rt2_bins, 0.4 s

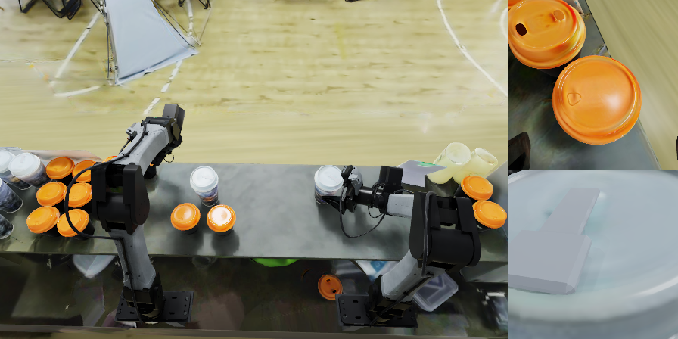R 345 -214 77, 43 82 -37, 88 -47 -2, 80. L 437 385 132, 23 64 -73, 94 -35 0, 97. Camera -134 10 890, 56 3 -83, 2 -100 -2

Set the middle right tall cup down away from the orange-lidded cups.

0 128 127 129 128 128 128 0 131 133 108 128 129 133 0
